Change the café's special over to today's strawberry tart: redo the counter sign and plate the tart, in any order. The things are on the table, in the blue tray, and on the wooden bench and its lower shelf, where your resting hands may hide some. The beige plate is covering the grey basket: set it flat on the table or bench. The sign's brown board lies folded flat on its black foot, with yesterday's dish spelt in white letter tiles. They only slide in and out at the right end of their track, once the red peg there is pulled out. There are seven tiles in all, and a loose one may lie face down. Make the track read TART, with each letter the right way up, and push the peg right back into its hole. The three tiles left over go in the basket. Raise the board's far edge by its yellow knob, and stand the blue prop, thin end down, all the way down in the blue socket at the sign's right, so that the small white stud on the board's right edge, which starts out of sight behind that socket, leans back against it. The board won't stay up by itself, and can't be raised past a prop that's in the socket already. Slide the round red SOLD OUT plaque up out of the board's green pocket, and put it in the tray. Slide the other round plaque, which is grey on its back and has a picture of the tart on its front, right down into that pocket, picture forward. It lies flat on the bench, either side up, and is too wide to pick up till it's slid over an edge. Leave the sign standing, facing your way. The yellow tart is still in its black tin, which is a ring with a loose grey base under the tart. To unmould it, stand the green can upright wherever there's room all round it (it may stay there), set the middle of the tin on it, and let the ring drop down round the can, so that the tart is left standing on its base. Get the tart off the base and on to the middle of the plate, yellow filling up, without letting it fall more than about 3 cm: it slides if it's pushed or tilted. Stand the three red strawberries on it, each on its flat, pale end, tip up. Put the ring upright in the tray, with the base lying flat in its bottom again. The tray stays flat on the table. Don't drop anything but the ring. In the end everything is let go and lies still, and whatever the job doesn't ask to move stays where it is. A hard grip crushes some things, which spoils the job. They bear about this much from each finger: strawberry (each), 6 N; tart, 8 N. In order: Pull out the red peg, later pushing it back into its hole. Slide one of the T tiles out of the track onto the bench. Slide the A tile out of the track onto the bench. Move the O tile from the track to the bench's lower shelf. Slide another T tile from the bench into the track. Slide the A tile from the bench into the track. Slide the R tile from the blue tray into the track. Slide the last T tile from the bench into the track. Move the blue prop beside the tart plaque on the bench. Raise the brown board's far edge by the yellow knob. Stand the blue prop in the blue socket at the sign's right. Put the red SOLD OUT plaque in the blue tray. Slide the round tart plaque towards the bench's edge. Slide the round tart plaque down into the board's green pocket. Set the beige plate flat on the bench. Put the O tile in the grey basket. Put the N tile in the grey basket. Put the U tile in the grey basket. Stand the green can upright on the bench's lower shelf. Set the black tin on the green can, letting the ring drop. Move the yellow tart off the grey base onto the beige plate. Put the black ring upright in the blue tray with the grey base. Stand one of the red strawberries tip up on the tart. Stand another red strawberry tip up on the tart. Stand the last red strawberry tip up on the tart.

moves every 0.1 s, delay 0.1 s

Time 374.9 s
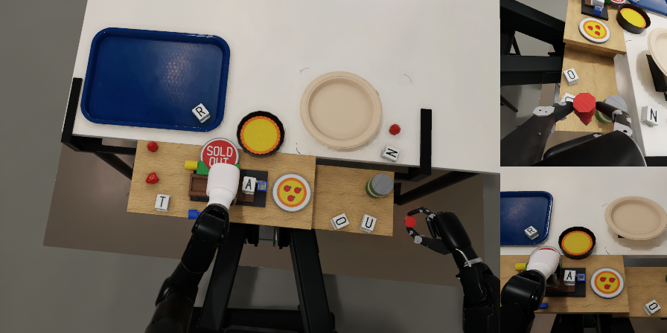C577 R597779279431568524508474596025e623765183 L488796303527596500511497599018e453787233

L510497505498501492523
L513498505498501490507
L513497506498500490500
L513497506498501489500
